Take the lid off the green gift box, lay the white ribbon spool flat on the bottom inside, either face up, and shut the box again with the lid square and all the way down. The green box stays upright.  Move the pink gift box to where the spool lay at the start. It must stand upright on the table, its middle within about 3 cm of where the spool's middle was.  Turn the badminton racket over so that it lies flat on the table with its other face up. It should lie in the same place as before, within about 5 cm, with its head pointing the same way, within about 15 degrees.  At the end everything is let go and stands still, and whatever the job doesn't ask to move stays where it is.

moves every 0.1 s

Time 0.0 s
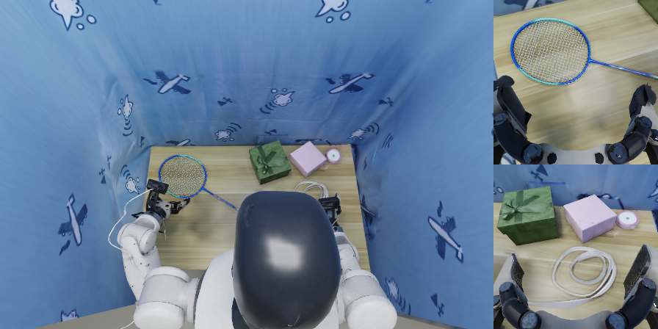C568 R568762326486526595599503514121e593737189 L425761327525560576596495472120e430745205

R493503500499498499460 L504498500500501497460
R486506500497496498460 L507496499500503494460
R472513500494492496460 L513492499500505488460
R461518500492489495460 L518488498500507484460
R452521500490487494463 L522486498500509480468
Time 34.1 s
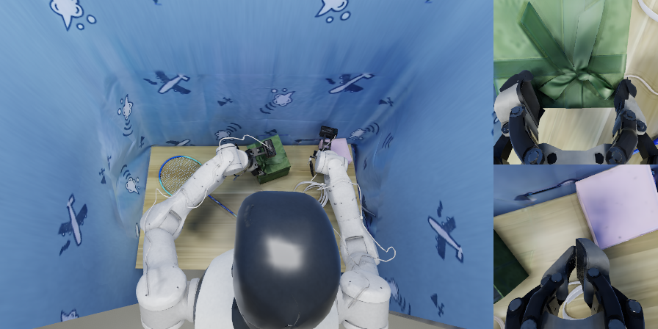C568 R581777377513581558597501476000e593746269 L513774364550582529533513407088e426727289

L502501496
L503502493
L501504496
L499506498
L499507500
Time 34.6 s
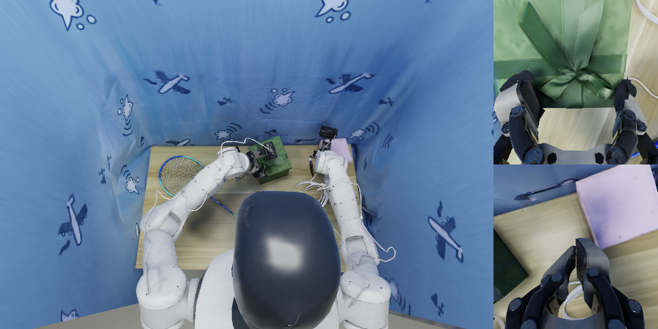C568 R581777377513581557597501476000e593746269 L514775363550581530533514407088e426728288

L499508500
L499508500
L500507499
L501507501
L502506503
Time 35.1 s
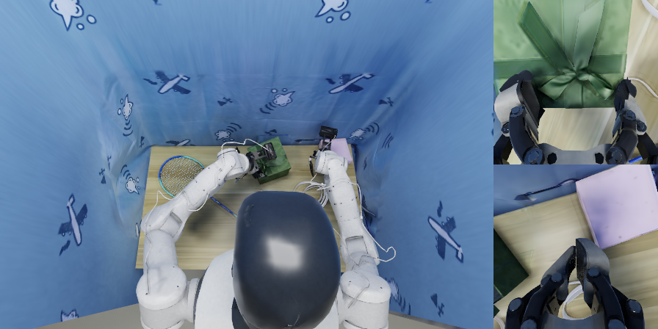C568 R581777377513581557597501476000e593746269 L514778363550581531534514407088e426729287

L502505503
L502502505
L503500505
L503499506
L502501505499499501490
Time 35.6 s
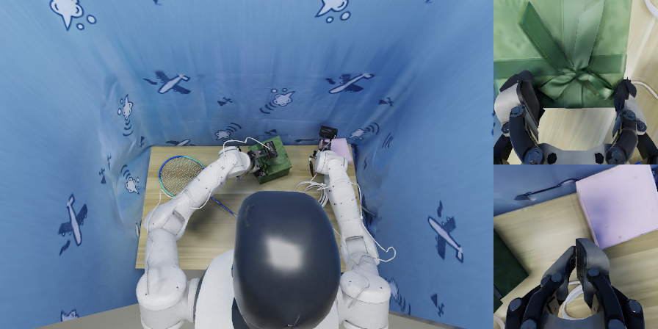C568 R581777377513581557597501476000e593746269 L515780365550581530534514407088e429728289

L502502505498499502490
L502501505
L502501505496500503490
L502503504494499504490
L502501504497499502490
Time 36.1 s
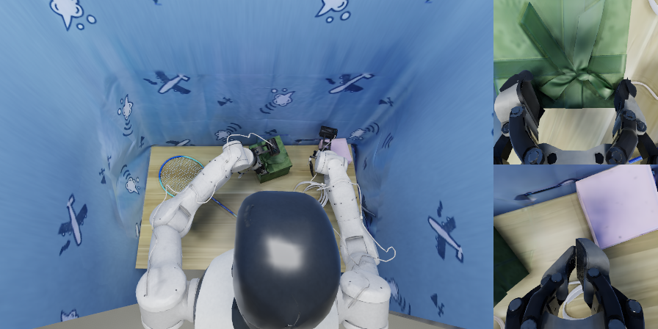C568 R581777377513581557597501476000e593746269 L516781367546585525535509407088e434726292

L501502503496500503490
L500504502494500504490
L502504503495500503490
L500505502496500503490
L500505501496500503490
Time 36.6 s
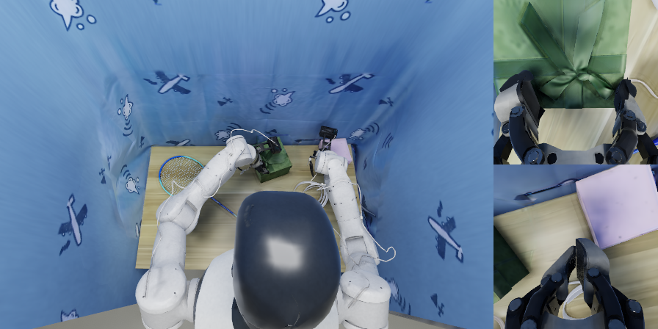C568 R581777377513581557597501476000e593746269 L516783368541589518534503406088e440724295

L500504500
L499505498
L498506497
L497507497
L498506497
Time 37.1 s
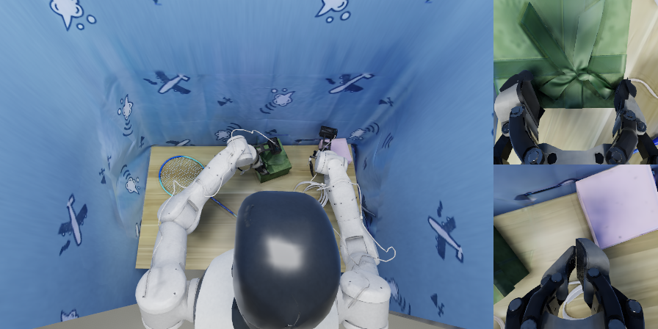C568 R581777377513581557597501476000e593746269 L516785367541590517534502406088e441724295

L498507496
L498505497
L498503498
L499501499
hold
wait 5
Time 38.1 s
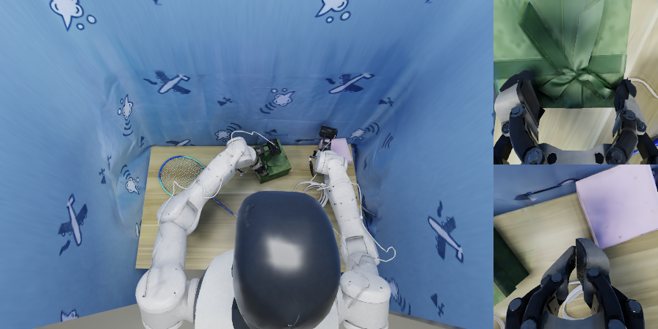C568 R581777377513581557597501476000e593746269 L516786367541590517534502406088e440724295

R500499498500500499540 L499501500500500500518
R499498497500500500540 L499500500500500500518
R498497495501500500540 L499494500500500500515
R499496493502501500530 L501486500
R499495490502501500518 L499476500
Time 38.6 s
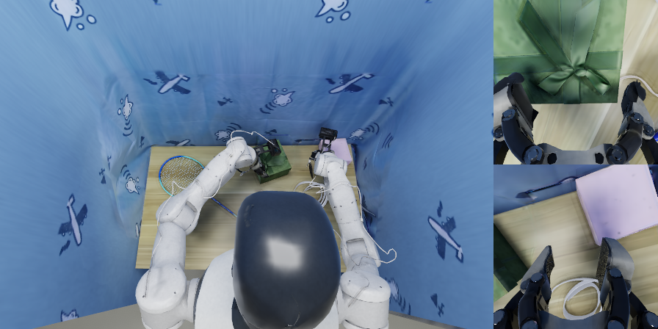C568 R580776375514580559597501475055e594746267 L515784366540590516534502406104e438724294

R498494488502501501508e512500490 L496469499
R498493488503501501500e514499489 L485464490
R498493488503500500500 L475463482
R497495490503500500500 L471467480
R498496491 L473470480
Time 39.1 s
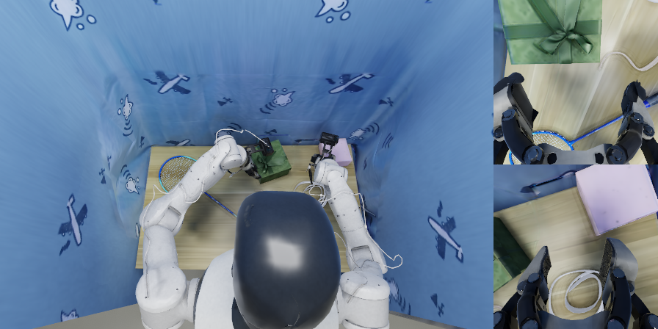C568 R579773369514577562597503474059e598747262 L505768358540590516534502406104e426723292

R499497494 L481478485e469486497
R500497496501501500500 L487484491e474482501
R501498498 L493491497
L499496500
L502498501
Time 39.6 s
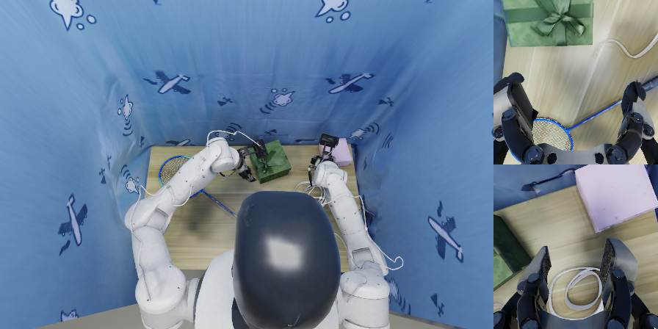C568 R579772367514577563596503474059e599747260 L500763354540590517534502406104e417719291

L501498501
L501498501
L501498501
L501498501
hold
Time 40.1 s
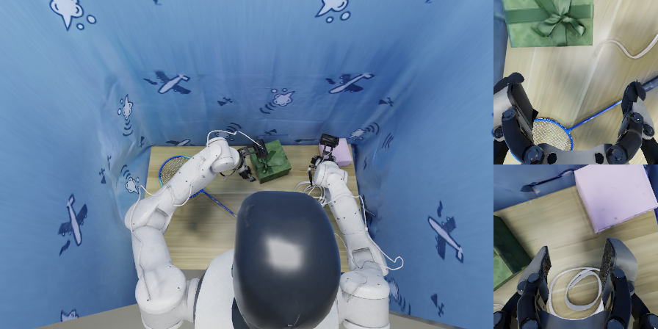C568 R579772368514576563596503474059e599747260 L500763354540590517534502406104e417719291

hold
hold
hold
hold
hold
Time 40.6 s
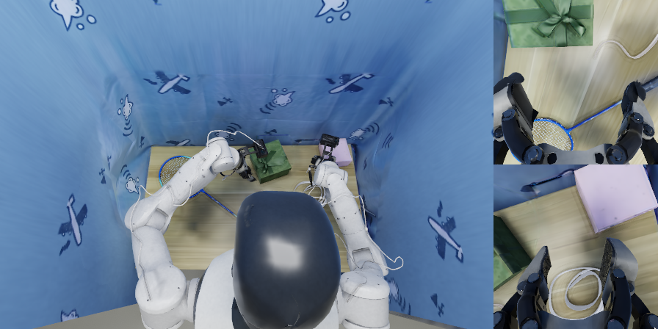C568 R579772368514576563596503474059e599747260 L500763354541590517534502406104e417719291

done
